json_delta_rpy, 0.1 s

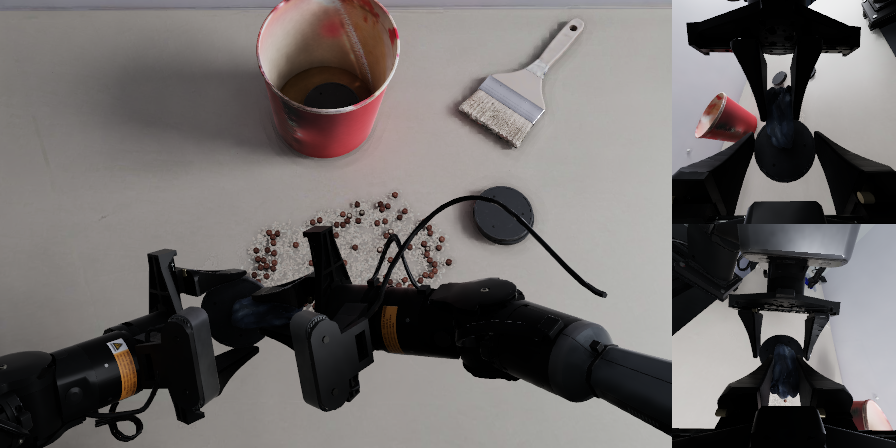R 199 60 174, 20 85 -49, 79 16 59, 26. L 203 94 152, 47 -71 -53, -82 -12 -56, 73. Camera -2 -8 850, 40 1 -92, 0 -100 -1

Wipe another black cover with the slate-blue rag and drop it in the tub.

{"right": {"grip": 0.00}, "left": {"grip": 0.33}}
